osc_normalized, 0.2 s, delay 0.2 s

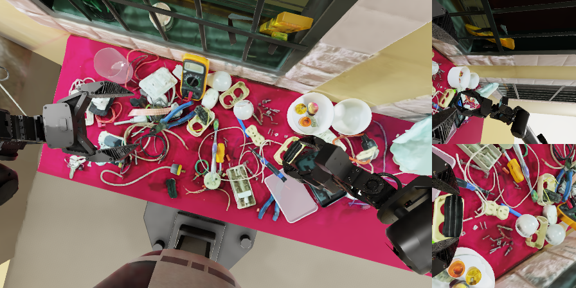R 335 -200 84, 19 48 -86, 93 -38 0, 67. L 314 161 301, 37 -92 -10, -93 -37 1, 92. Camera 307 1 760, -1 2 -100, 25 -97 -2

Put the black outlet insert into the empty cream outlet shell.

[0.004, -0.051, -0.002, -0.007, -0.003, -0.021, 0.43, 0.000, 0.000, 0.000, 0.000, 0.000, 0.000, -1.00]
